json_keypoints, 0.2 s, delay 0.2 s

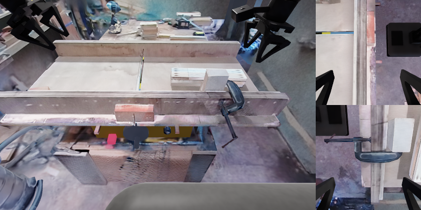R 513 -228 311, 0 15 -99, 100 0 0, 89. L 513 350 348, 0 -56 -83, -100 0 0, 89. Base. Camera 64 61 535, 70 0 -72, 0 -100 0
{"right": {"points": [512.6, -245.1, 429.5, 457.9, -227.4, 310.9, 567.2, -227.8, 310.7]}, "left": {"points": [513.2, 417.1, 447.1, 459.1, 349.5, 347.8, 567.9, 350.0, 347.7]}, "base": [0.0, 0.0, 0.000]}

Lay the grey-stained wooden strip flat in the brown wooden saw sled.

{"right": {"points": [512.6, -245.3, 429.6, 457.9, -227.6, 310.9, 567.3, -228.1, 310.9]}, "left": {"points": [513.3, 417.1, 447.1, 459.0, 349.5, 347.8, 567.8, 349.9, 347.7]}, "base": [18.4, -5.2, 0.001]}
